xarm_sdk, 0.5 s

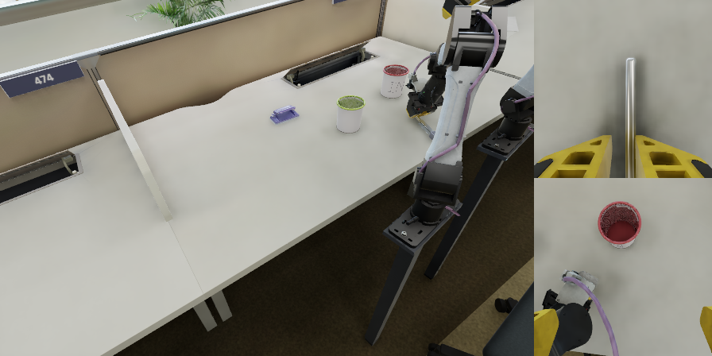R 283 -271 315, 47 1 -88, 2 -100 0, 93. L 259 -154 19, 35 -19 -92, -51 -86 -2, 14. Camera -149 774 612, 60 -41 -69, -63 -77 -9
right.set_servo_cartesian([282.6, -271.1, 314.5, -179.8, -28.0, 1.0])
right.set_gripper_position(841)
left.set_servo_cartesian([259.5, -153.5, 19.0, -178.8, -23.1, -31.3])
left.set_gripper_position(122)

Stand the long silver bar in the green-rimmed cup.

right.set_servo_cartesian([282.9, -271.2, 314.7, -179.8, -28.0, 1.0])
right.set_gripper_position(850)
left.set_servo_cartesian([281.2, -94.9, 158.4, -184.6, -45.5, -40.1])
left.set_gripper_position(0)
